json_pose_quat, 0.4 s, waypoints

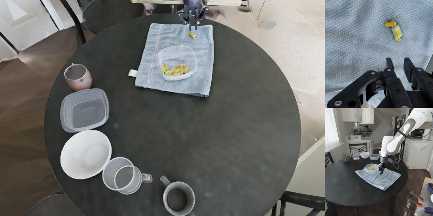R 497 11 91, 8 15 -99, -12 98 14, 23. Camera 1220 -106 676, -45 -1 -89, -4 100 0
{"arm": {"position": [0.497, 0.011, 0.091], "rotation": [0.044, -0.057, 0.995, 0.070], "gripper": 0.023}}

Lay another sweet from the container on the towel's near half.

{"arm": {"position": [0.611, -0.047, 0.096], "rotation": [0.054, 0.197, 0.969, 0.138]}}
